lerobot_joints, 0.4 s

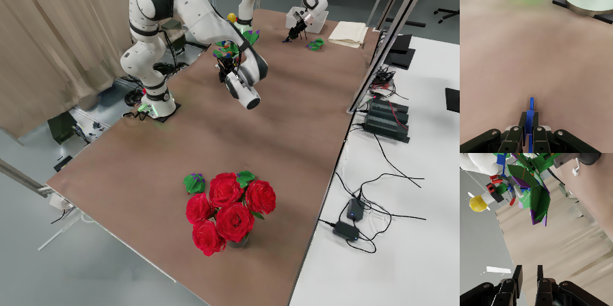R joints 6 24 -2 -120 47 62 -36, 286 -299 268, -82 57 2, -29 -40 -87, 23. L joints 59 35 -40 -125 11 112 153, 348 605 23, -55 -39 -74, -60 80 2, 9. Camera 859 -1159 866, -32 51 -80, 86 50 -3
{"right_j1.pos": 6.1, "right_j2.pos": 24.0, "right_j3.pos": -2.2, "right_j4.pos": -120.2, "right_j5.pos": 46.5, "right_j6.pos": 61.8, "right_j7.pos": -35.7, "right_grip.pos": 26, "left_j1.pos": 59.1, "left_j2.pos": 34.8, "left_j3.pos": -39.7, "left_j4.pos": -125.4, "left_j5.pos": 10.7, "left_j6.pos": 112.2, "left_j7.pos": 152.6, "left_grip.pos": 10}

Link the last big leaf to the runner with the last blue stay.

{"right_j1.pos": 13.3, "right_j2.pos": 31.2, "right_j3.pos": 7.6, "right_j4.pos": -103.2, "right_j5.pos": 39.6, "right_j6.pos": 62.4, "right_j7.pos": -52.7, "right_grip.pos": 26, "left_j1.pos": 71.5, "left_j2.pos": 26.3, "left_j3.pos": -49.3, "left_j4.pos": -123.6, "left_j5.pos": 8.5, "left_j6.pos": 102.3, "left_j7.pos": 156.4, "left_grip.pos": 0}
